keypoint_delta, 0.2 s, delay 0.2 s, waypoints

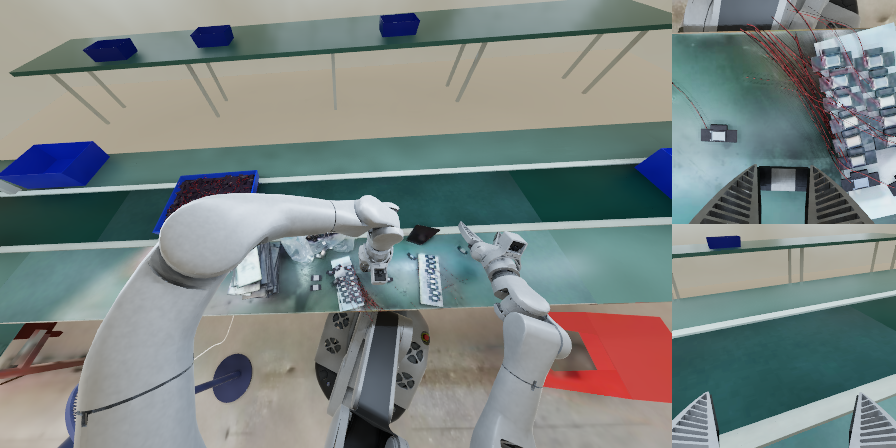R 508 650 338, 29 44 85, 94 3 -34, 119. L 97 711 213, 1 100 0, -100 1 2, 40. Base. Camera 774, -4 86 50, 100 5 0

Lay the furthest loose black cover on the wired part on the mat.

R500500500 L530507498510500496491500501 B500500501
